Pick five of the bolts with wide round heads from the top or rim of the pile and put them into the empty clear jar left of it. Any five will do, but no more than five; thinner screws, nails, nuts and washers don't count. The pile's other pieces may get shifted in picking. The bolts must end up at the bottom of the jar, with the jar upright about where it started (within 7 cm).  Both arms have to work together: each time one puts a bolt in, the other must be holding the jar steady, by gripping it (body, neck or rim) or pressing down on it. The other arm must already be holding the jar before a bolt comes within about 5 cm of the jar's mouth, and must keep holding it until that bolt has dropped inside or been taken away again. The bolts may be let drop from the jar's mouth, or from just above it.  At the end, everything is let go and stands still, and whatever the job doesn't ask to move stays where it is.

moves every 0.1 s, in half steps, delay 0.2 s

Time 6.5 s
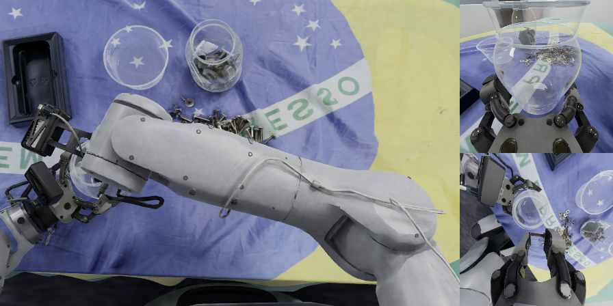C579 R448717293470595510537502593026e542666261 L445746294580510559559501419109e397689197

R484524495
R494510494e494492500
R496502496e498490504
hold
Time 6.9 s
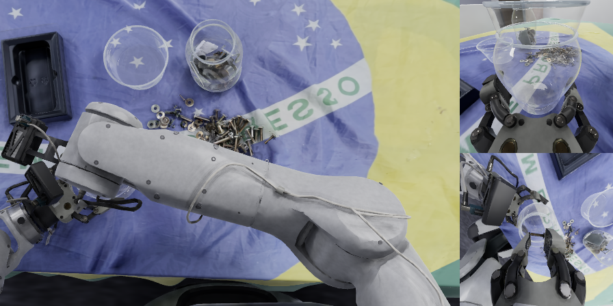C579 R443722292470595509535502594026e536664260 L445746294580510559559501419109e397689197

R500500502502500500514
R498500502500500500510
R498498500500500500508
Re503478510
